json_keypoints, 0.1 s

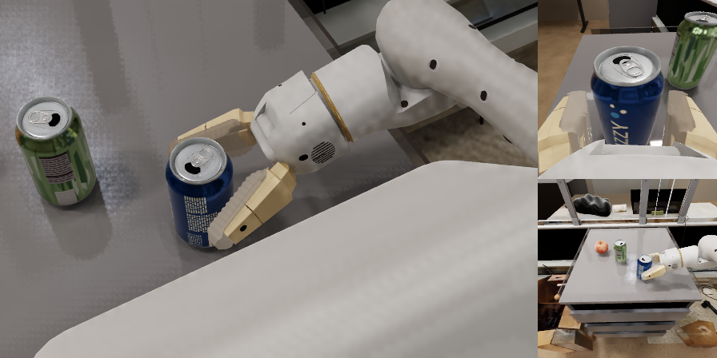R 494 -90 64, 7 94 -34, 100 -7 -1, 94. Camera 41 74 795, 49 -27 -83, -48 -88 0
{"arm": {"points": [485.9, -202.6, 105.1, 437.0, -85.8, 64.8, 550.8, -94.1, 64.1]}}

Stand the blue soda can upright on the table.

{"arm": {"points": [485.7, -210.3, 109.0, 425.1, -92.7, 68.5, 562.5, -102.9, 67.8]}}
